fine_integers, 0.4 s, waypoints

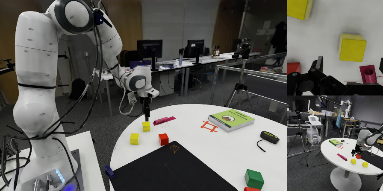R 504 123 99, -1 0 -100, 34 94 0, 90. Camera 133 -577 584, 42 82 -38, 88 -47 -3
50364,12316,9881,-5332,-30832,-25,9040

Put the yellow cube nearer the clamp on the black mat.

50892,12881,2576,-6309,-30763,-39,9040
